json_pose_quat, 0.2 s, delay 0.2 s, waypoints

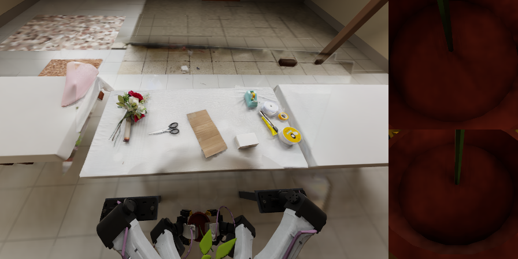R -134 -21 119, 6 76 -65, 100 -5 3, 94. L -130 79 117, -1 -64 -76, -100 5 -3, 94. Camera 65 72 971, 45 -5 -89, -4 -100 3
{"right": {"position": [-0.134, -0.021, 0.119], "rotation": [0.281, -0.654, -0.629, -0.313], "gripper": 0.094}, "left": {"position": [-0.130, 0.079, 0.117], "rotation": [0.240, 0.645, -0.683, 0.245], "gripper": 0.094}}

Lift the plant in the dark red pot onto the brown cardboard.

{"right": {"position": [-0.139, -0.025, 0.191], "rotation": [0.293, -0.663, -0.595, -0.348]}, "left": {"position": [-0.154, 0.039, 0.196], "rotation": [0.292, 0.645, -0.657, 0.257]}}
